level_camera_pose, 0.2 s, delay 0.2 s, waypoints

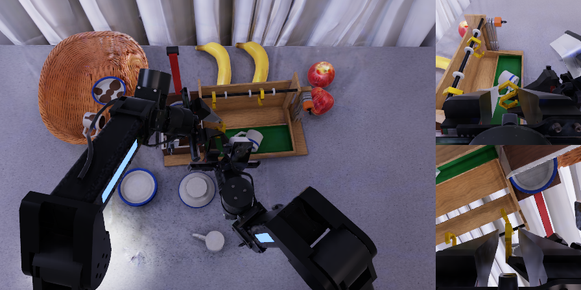R 9 688 320, -22 11 97, -91 -39 -17, 24. L 10 652 330, 79 60 17, 18 4 -98, 30. Camera 804, 1 92 40, 100 -1 0
R502672330478511597409461483024 L503663332579560517518504402030

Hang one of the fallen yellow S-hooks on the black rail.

R502672331477512597409462483020 L503663332578560517518505402000
